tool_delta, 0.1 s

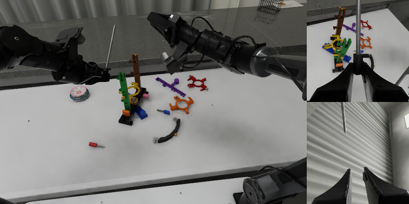R -6 216 520, -80 -24 55, -19 -76 -62, 16. L -148 330 444, 55 63 54, 82 -32 -47, 14. Camera 582, -3 70 72, 100 4 0

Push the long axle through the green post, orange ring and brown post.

R490515504491499488499 L546527501494522499486
